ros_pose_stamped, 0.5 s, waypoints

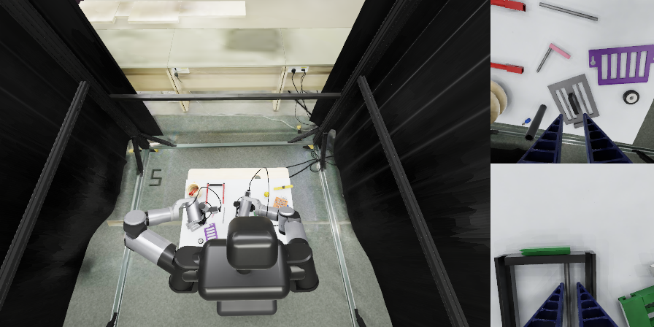R 343 -27 15, 26 -5 -97, -18 -98 0, 16. L 259 252 171, 6 -4 -100, -98 -19 -5, 24. Camera 40 -1 1440, 42 -1 -91, -2 -100 1
right_pose: {position: {x: 0.3431, y: -0.0270, z: 0.0153}, orientation: {x: 0.987, y: -0.092, z: 0.132, w: 0.012}}
right_gripper: {position: 0.0158}
left_pose: {position: {x: 0.2592, y: 0.2515, z: 0.1712}, orientation: {x: -0.771, y: 0.636, z: -0.037, w: 0.002}}
left_gripper: {position: 0.0239}

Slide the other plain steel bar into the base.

right_pose: {position: {x: 0.3432, y: -0.0272, z: 0.0153}, orientation: {x: 0.987, y: -0.092, z: 0.132, w: 0.011}}
right_gripper: {position: 0.0156}
left_pose: {position: {x: 0.2430, y: 0.1953, z: 0.1187}, orientation: {x: -0.915, y: 0.395, z: -0.084, w: -0.006}}
left_gripper: {position: 0.0284}
